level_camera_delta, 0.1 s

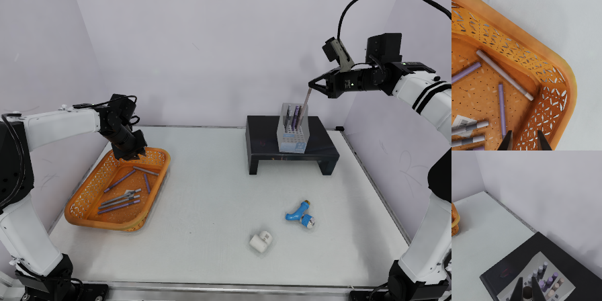R 271 303 660, -68 38 63, 68 -1 74, 7. L -288 535 583, 14 91 40, 89 -29 36, 23. Camera 668, 1 66 75, 100 -1 0

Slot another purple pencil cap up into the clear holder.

R506542524499498500493 L497521484492497499498
